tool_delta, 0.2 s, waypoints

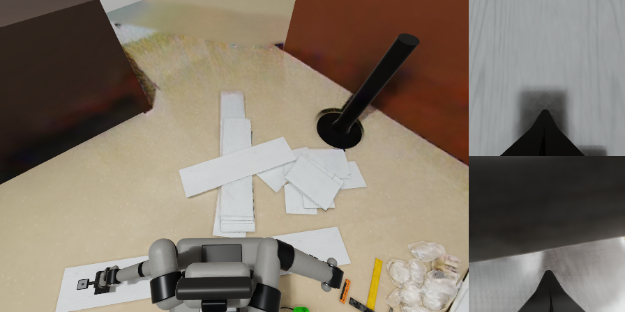R 222 1302 97, -78 62 13, 16 0 99, 0. L -695 1304 -50, -67 74 -8, -12 -1 99, 0. Camera 1331, 2 87 49, 100 -2 0

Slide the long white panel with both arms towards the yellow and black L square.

R496500503500500501500 L496500504501500501500
